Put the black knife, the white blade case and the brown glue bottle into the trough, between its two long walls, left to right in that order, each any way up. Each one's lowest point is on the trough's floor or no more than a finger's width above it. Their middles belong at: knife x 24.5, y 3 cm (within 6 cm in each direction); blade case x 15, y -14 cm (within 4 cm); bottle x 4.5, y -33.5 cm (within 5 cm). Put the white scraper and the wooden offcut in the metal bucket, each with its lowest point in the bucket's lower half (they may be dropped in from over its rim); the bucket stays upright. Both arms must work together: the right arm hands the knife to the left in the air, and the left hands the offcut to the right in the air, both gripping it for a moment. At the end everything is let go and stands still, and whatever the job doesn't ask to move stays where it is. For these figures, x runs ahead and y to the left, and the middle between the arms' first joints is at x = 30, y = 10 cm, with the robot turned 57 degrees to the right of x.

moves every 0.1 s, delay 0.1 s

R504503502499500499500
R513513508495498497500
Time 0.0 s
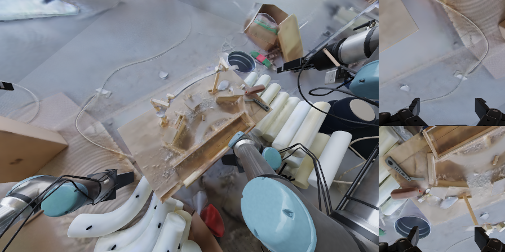C572 R613590348490588546401497483088 L352587304491587549401500483088

R528529516490496494500
R544549526483492490500
R559569535477488487500
R570590541471484484500
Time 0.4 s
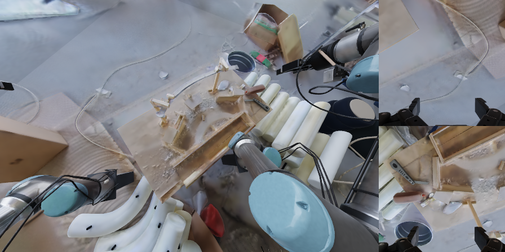C572 R619596351492592539402500481088 L352587304491587549401500483088

R576608544467481481500
R559588534473484485500
R559598533471481484500
R557606532469479483500
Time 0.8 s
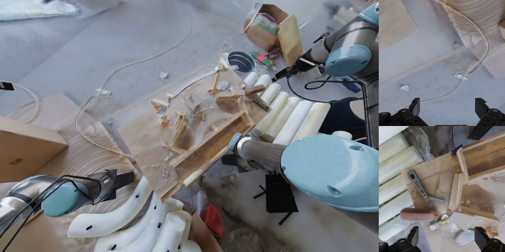C572 R638621362503599512407507465088 L352587304491587549401500483088

R558619531465475482500
R544596524472480486500
R540599520472479486500
R535596516473479487500
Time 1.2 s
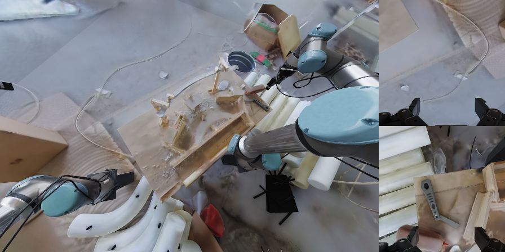C572 R649644368515598490415508449088 L352587304491587549401500483088

R532595513473478487500
R527585510475480489500
R520566507481484491500
R512544505487489494500
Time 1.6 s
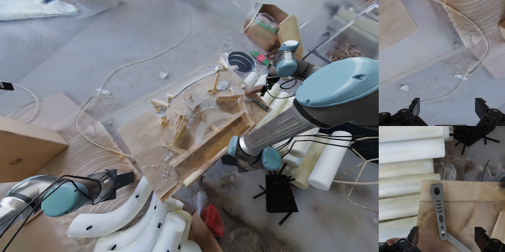C572 R657666371528592473425503434088 L352587304491587549401500483088

R507525503493493497500
R503513502496497498500
R502506502
R501502502
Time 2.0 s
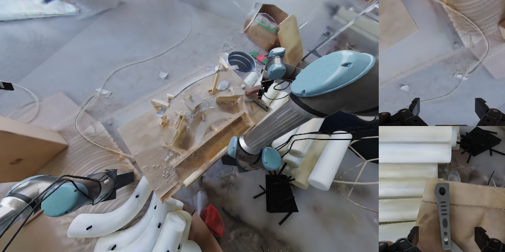C572 R659674372533589468430500428088 L352587304491587549401500483088

hold
hold
hold
hold
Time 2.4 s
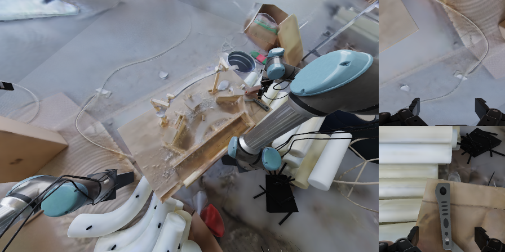C572 R659675372534588467430500428088 L352587304491587549401500483088

hold
hold
R500505498500499501464
R501510497500499501464
R502515496500499501464
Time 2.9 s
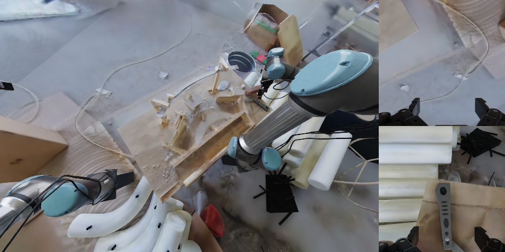C572 R659675372534588467430500428088 L352587304491587549401500483088

R503519495
R503521494500500500478
R503521494500500500492
R504522494
